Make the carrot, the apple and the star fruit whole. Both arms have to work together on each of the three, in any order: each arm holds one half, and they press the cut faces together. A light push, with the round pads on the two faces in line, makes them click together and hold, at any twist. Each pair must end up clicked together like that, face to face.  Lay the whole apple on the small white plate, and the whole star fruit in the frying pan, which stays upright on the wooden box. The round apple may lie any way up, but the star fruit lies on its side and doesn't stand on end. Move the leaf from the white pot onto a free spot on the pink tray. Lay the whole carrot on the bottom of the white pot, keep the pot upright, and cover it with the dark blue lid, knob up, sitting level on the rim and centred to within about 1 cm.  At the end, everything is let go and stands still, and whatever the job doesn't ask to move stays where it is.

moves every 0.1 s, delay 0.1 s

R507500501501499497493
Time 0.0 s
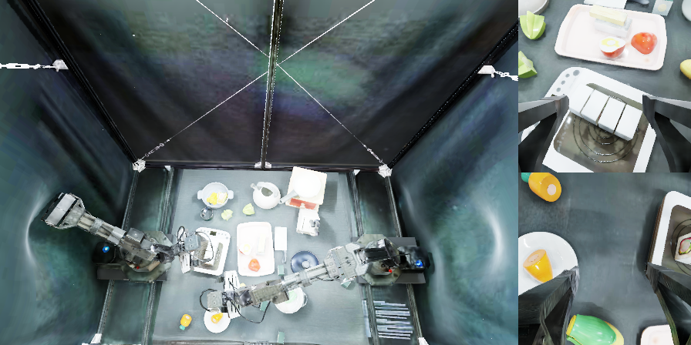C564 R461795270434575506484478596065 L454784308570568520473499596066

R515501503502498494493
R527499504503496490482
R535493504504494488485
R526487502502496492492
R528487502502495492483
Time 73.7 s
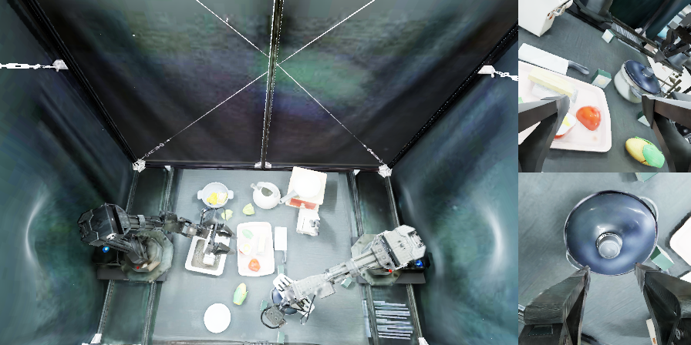C564 R529784266500600497428502570045 L480780314592530476506551586064

R461494525503511502500 L491498539506506493500
R472498518502508501500 L493498526504504496500
R473501519501508501509 L489499521503504496500
R470503522502509502509 L484500520502505496500
R464505528503511502505 L480500529502504496500
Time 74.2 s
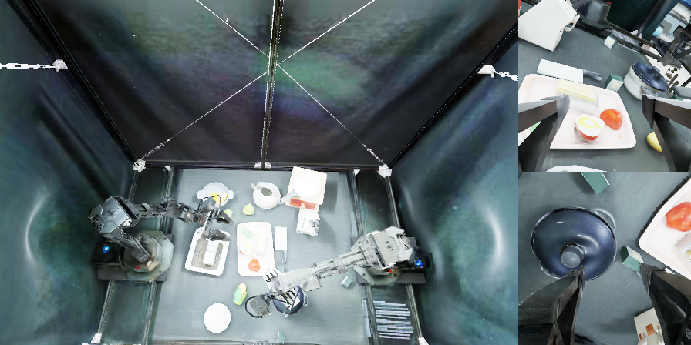C564 R516785274499600500436499577056 L476781326592525471515546587064

R474503522502508502500 L485500521502503497500
R476504523502508502508 L487499514501503497500
R473504525502509502508 L486500511500503498500
R469506531502510502505 L483500514500503497500
R477503526501509502500 L488500510
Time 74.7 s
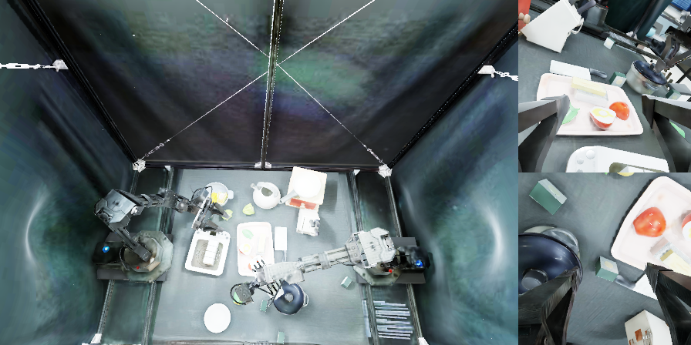C564 R505788284498600504445496583064 L469781334592522467520545587064

R478504527502509502500 L492499507
R476506529503509502500 L494499504
R473508533503510502500 L492498506501501499500
R481503527502508502500 L494499504
R482503530502509502500 L497499502
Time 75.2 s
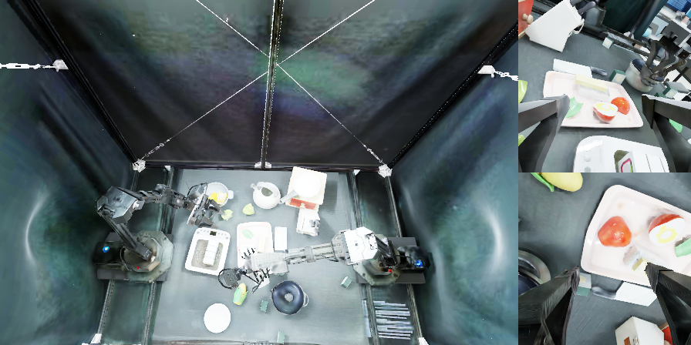C564 R496793295498600508454492589064 L465781337592521466522545586064

R481504530502509502500
R481506530502509502500
R486503526501507502500
R489502521501506502500
R490503517501505502500
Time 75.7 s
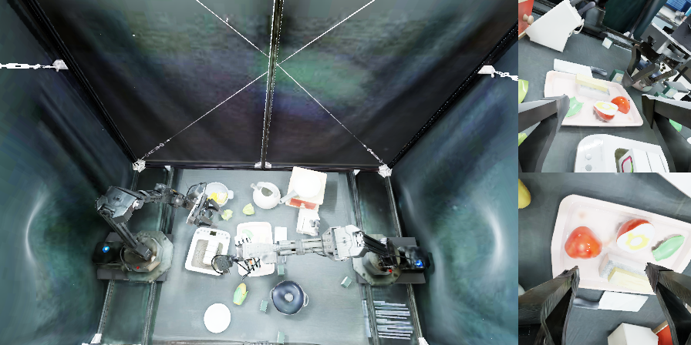C564 R491797304499600510462491592064 L465781337592520465523545586064

R491503515501505502500
R492502515501504502500
R493500513501504502500
R493498512501503502500
R494499511501503502500
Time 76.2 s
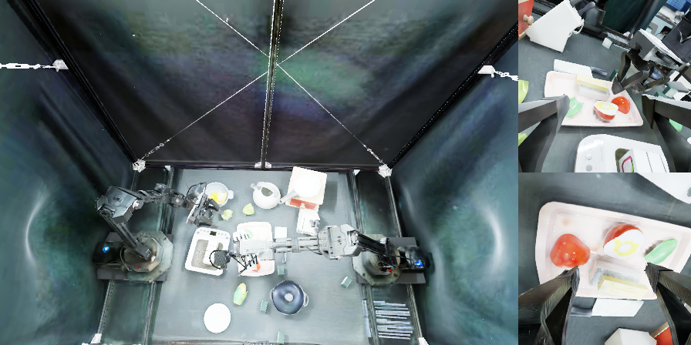C564 R489800308500599511465490593064 L465781337592520465523545586064

R495500511501503502500
R494500510500503503500
R494499510500503503500
R496498509500503502500
R497497507501503502500
